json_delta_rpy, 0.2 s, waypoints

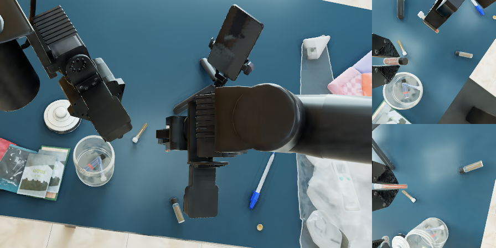R 417 -55 149, 30 18 -94, -18 97 13, 7. L 420 57 163, -3 -27 -96, -61 77 -19, 12. Camera 123 -1 868, 41 -10 -90, 10 -98 16

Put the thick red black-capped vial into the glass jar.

{"right": {"position": {"x": -22.3, "y": 21.9, "z": -14.0}, "rotation": {"roll": -0.1, "pitch": 14.4, "yaw": 1.4}, "grip": 0.00}, "left": {"position": {"x": -41.4, "y": 32.0, "z": -16.0}, "rotation": {"roll": 11.3, "pitch": -5.9, "yaw": -13.2}, "grip": 0.00}}
